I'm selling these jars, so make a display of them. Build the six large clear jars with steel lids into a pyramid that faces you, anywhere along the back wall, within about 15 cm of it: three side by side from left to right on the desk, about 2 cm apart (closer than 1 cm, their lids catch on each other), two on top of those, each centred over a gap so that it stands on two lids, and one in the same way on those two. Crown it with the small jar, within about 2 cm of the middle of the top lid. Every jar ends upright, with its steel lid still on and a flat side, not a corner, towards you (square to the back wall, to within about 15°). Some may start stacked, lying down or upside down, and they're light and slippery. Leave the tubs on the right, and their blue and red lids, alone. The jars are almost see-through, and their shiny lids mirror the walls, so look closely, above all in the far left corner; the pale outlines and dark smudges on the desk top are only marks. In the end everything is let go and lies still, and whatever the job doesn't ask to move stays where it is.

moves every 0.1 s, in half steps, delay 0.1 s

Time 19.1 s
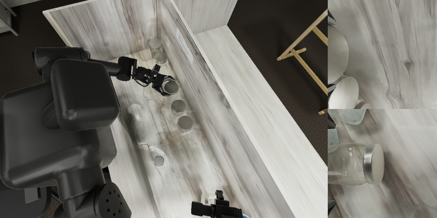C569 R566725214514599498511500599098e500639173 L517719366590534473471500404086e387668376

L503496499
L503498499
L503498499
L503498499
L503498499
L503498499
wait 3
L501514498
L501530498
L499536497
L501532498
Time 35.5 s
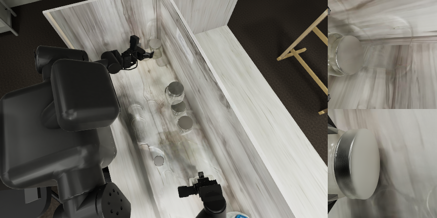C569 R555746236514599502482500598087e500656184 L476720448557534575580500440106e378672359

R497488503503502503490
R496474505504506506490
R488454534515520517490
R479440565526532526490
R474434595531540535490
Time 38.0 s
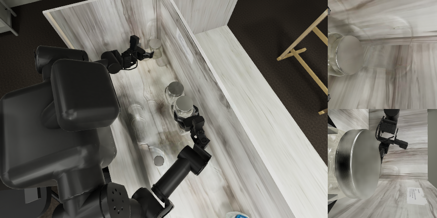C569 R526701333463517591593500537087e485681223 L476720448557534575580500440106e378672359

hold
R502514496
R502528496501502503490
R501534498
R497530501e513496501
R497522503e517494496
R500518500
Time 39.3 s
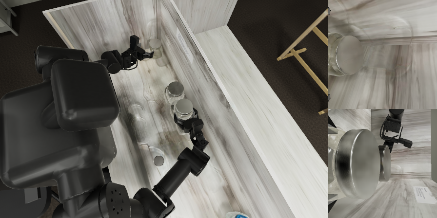C569 R526708332464516592593501536087e487680223 L476720448557534575580500440106e379672360

R498502499498500499512 L515508517
R498502499500500500510 L534516538
L548524557
Re515492491 L552522563
Re517492490 L550516557
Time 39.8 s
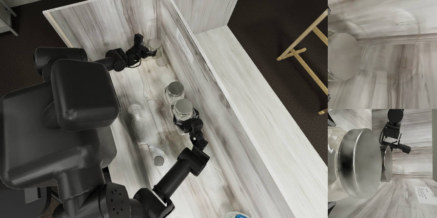C569 R526709332464516592593501536098e487680223 L482724456556535575580500440106e387674364

R503500497 L539512542
L529506529
R503496499 L516502513
R503496499 L507498503
hold
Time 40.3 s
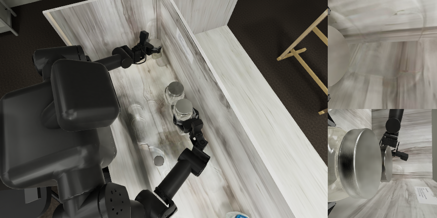C569 R526709332464516592593501536098e489679221 L488727464556534575580500440106e397676369

hold
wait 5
R505496487 L500500500500500500460
R509494473 L500500500500500500460
R520492448 L500500500500500500460
R526492433 L500500500500500500460
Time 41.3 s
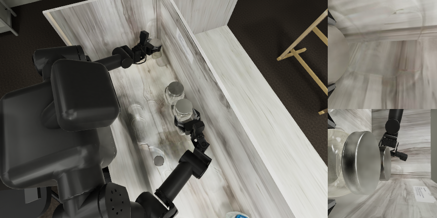C569 R527707328464516592593501537098e489679218 L489727464557534575580500440085e397676369

R521498435498506499500 L500486500500502500460
R509504447498512499500 L501472498500502500460
R478528439497530503500 L512444477500512500490
R456550423494544504500 L522426453498524499490
R426570402489550506500 L533416425499534497490
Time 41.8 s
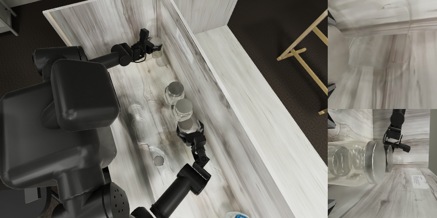C569 R530708314479517596598500521098e481677204 L491720460562535571576499435085e392673370

R417570396489552506500 L536420407498538499490
R409570391485550509500 L539424395498540499490
R409568391483550510500 L539422395499538497490
R409560391483550510500 L537424396497538497490
R407558390482552512500e360434468 L537422396498538499490
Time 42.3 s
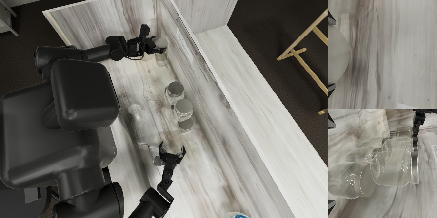C569 R513723288525528593596502474098e448669182 L502700435582535545550495413085e380664374

R404556391479556513500e356428486 L537420396501536498490
R404550393477558514500 L539420395500536496490e493480517
R405542404478550512500 L539422395499536497490e501486518
R410534415482542512500 L540418398500534496490
R433524442490526509500 L543414397500536494490
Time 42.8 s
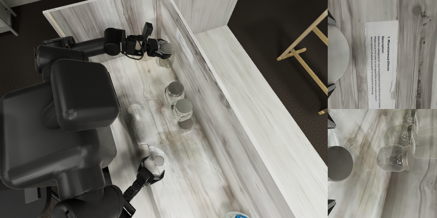C569 R493735263560545566574500433098e420653179 L511681408593534516519493402085e377658379

R453518461495510507500 L544418395500538494490
R482508482 L543422392502540494490
R492504492 L543428386502542494490
L539440380505546498490
L534446376507550499490
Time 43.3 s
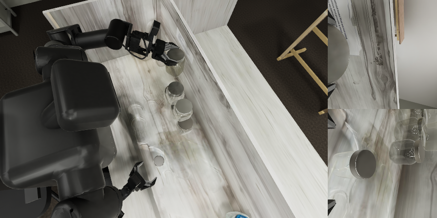C569 R485737257563549560568500427098e413648180 L521664379593531482483492402085e385652390

L526464370510552498490
L520478368512552498490
L515488376511542500490
L513488391509532499490
L511488420503518497490
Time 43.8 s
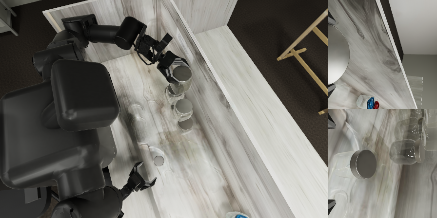C569 R485737256563550559568500427098e413648180 L526659348578535448445499416085e401648399

L510488446501508498490e537530489
L505492476
L504490491
L503494499
L503496499
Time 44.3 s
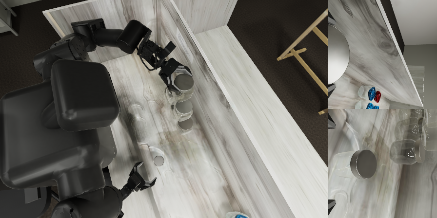C569 R485737256563550559568500427098e413648180 L527658338575536444440500420085e408652398

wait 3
L503512499
L502526501499498497490
L498534499
L497536497
L499526497
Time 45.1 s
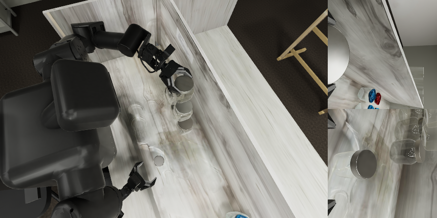C569 R485737256563550559568500427098e413648180 L527662339576534445441501419085e407653397

L499518497
L498508499
L498504499
hold
hold
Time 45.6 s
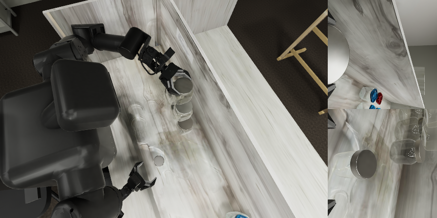C569 R485737256563550559568500427098e413648180 L527665338576534445441500419085e406654396

hold
R513510510498494499490 L500500500500500500514
R526520520498486499490 L501500503500500500514
R550534540501486498492 L501500503500500500512
R563546557501490498500
R554536553
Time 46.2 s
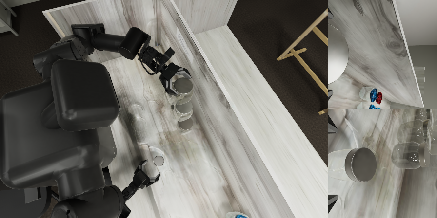C569 R491743261559551563573500432088e418654181 L527665338576534444441500419098e406654396

R540522540
R516514520
R507504509
hold
hold
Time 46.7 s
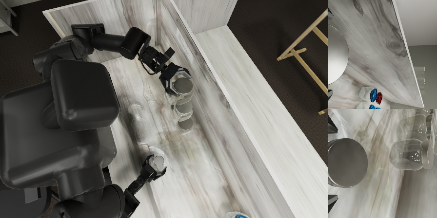C569 R498747268558550564574499433088e422662186 L527665338576534444441500419098e405653397

hold
R499500502500500500460 L488494508
R498500499500500500460 L475488518
R498500499500500500460 L451482534
R500500500500500500460 L433478546
R500484500500498500460 L422492548501502503500
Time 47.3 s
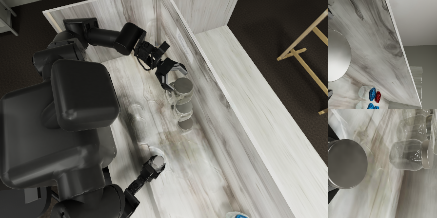C569 R498747268558550564574499433055e422662186 L521661343576533444441500419098e397648398

R500468500500498500460 L416510541
R509430519503486499460 L401520539500500506500
R518404540504474500490 L392516542498496506500
R534382564506464496490 L419514534498494504500
R540382577507458494490 L447510523498494504500
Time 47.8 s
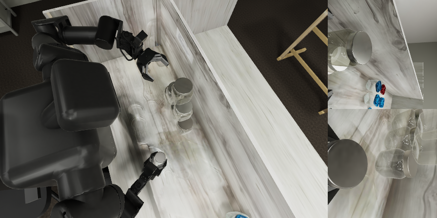C569 R499733274549549572582502443055e426659180 L500660354575534443439501420098e374642389

R547376585508458492490 L475502509
R547376585506460492490 L490502502
R545370584506462490490
R544368581506464490490
R540364575506466490490
